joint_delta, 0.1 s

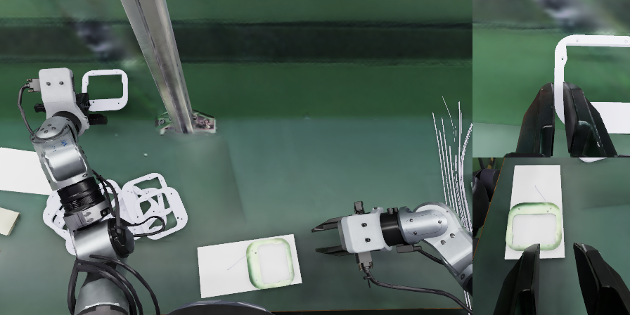R joints -92 -101 110 -12 55 -29 63, 175 -146 111, -14 77 -63, 99 15 -3, 25. L joints -64 25 30 30 25 58 -30, 436 301 60, 77 9 -63, 11 -99 -1, 7. Camera 151 13 700, 26 -3 -97, 3 -100 3

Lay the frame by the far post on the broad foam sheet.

R500500500500500500500501 L601542496386436452434493
